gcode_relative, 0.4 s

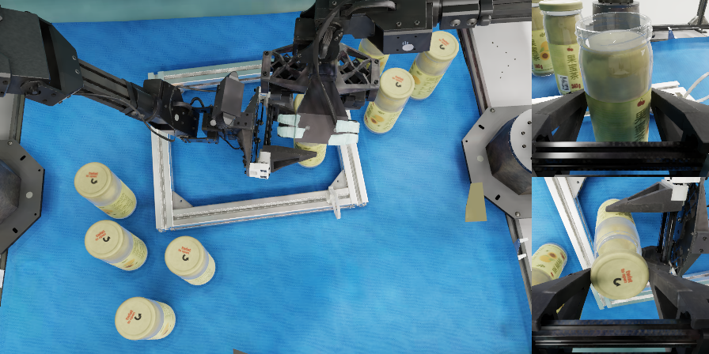R 59 -93 178, 0 1 -100, 15 99 1, 54. L 53 -95 75, -17 -99 -1, -99 17 1, 55. Camera -255 -12 784, 32 -1 -95, -6 -100 -1

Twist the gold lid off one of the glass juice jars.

T1 G91 G1 X-0.1 Y1.1 Z0.3 A0.2 B0.0 C0.0 S40.9
T2 G91 G1 X-1.7 Y-0.1 Z-1.7 A0.3 B0.2 C-0.1 S42.8
